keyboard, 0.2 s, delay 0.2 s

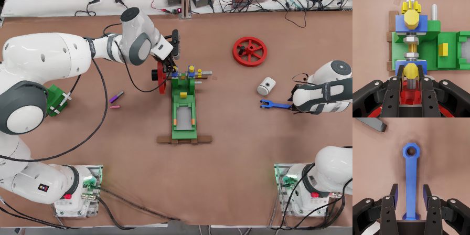R 545 996 412, -3 100 2, -14 2 -99, 41. L -37 857 541, 36 93 0, 1 0 -100, 22. Camera 1042, -3 94 33, 100 3 0

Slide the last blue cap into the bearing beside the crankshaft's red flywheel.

R> x1 L> i1 z12
